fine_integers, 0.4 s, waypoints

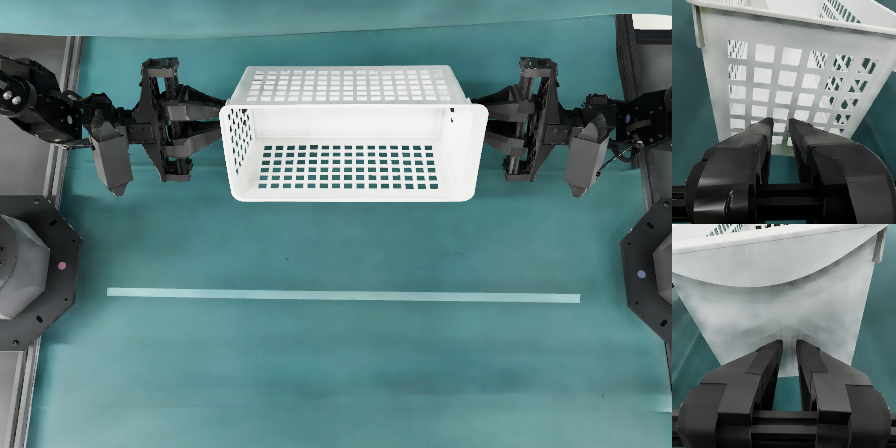R 186 -144 125, 9 99 -8, 65 0 76, 9. L 184 152 125, 8 -99 -8, -66 1 -75, 10. Camera -160 10 818, 28 1 -96, 1 -100 -1
18640,-14421,12473,-7810,-18906,-18062,915,18373,15184,12475,7899,-18796,17883,1031

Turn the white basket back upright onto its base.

17049,-13640,10693,-12735,-15742,-12473,864,16753,14343,10660,12683,-15751,12469,928
